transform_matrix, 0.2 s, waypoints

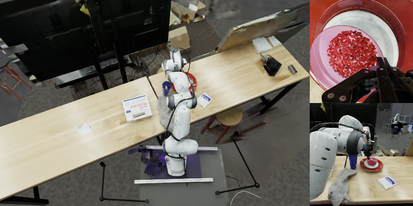R 716 -50 62, -13 -21 -97, 50 83 -25, 3. Camera -407 197 1686, 46 -1 -89, 0 -100 1
matrix: -0.854 0.504 -0.132 0.716 0.521 0.828 -0.210 -0.050 0.003 -0.247 -0.969 0.062; gripper: 0.003

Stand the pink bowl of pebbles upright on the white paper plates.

matrix: -0.853 0.505 -0.133 0.716 0.523 0.827 -0.205 -0.050 0.007 -0.245 -0.970 0.062; gripper: 0.024
